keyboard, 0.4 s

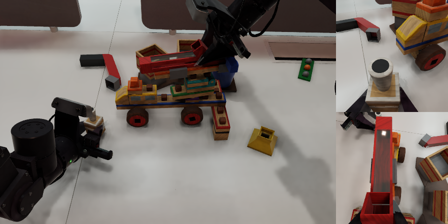R 77 354 482, -62 78 -12, -17 1 99, 24. L -157 498 408, 33 35 88, 94 1 -35, 31. Camera 533, 2 74 68, 100 -2 0

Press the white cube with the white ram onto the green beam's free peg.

R> x24 L> d37 r54 s22 q6 x31
